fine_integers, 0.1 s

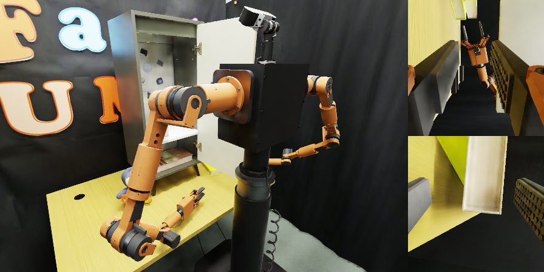R 421 -421 57, 90 38 -21, 20 8 98, 66. L 280 59 83, 32 -95 -1, 0 -1 100, 27. Camera -426 632 739, 72 -60 -34, -64 -77 0
42112,-42103,5687,11196,16812,13622,6608,28022,5877,8313,15646,2508,2542,2706

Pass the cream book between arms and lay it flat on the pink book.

44211,-41603,5682,11045,17071,13713,6536,28054,5905,8326,15647,2506,2536,6743
